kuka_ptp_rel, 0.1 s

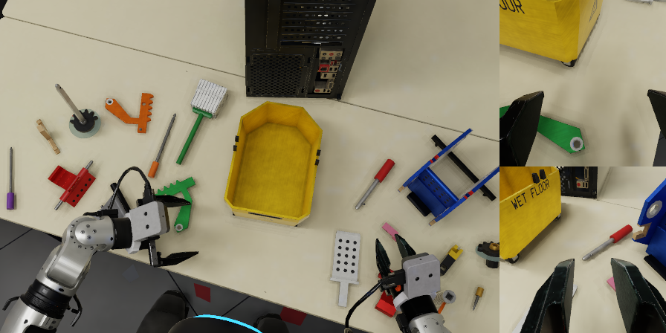R joints 8 -40 -17 -17 35 24 34, 300 -197 92, 81 50 -30, 52 -86 -2, 29. L joints 5 48 5 -24 -25 22 -57, 231 128 66, 42 -77 -48, -88 -47 -2, 82. Camera 81 -28 942, 31 10 -95, 30 -96 0

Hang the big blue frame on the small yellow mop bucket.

R: PTP_REL {A1 -0.79, A2 1.45, A3 0.17, A4 -0.90, A5 -0.55, A6 0.89, A7 -4.31}
R: GRIP(28.2)
